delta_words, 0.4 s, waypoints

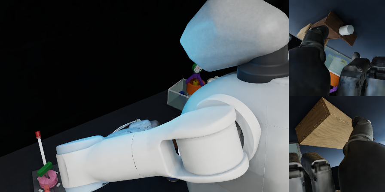R 337 747 927, -32 94 -13, 38 1 -92, 93, tips -67 -40 198, -69 -148 199, -27 -76 98, -7 -80 92, 11 -87 83. L 77 746 817, 46 86 21, -41 0 91, 61, tips -56 62 200, -55 134 200, -22 76 100, -3 78 94, 16 85 83. Camera 797, 0 55 84, 100 0 0

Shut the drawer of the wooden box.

R left 2 down 7 away 2 ccw 1 open 2t500500500i500500500m500500500l500500500 L right 8 down 16 away 4 cw 1 close 29t508516497i507483497m500500500r500500500l500500500
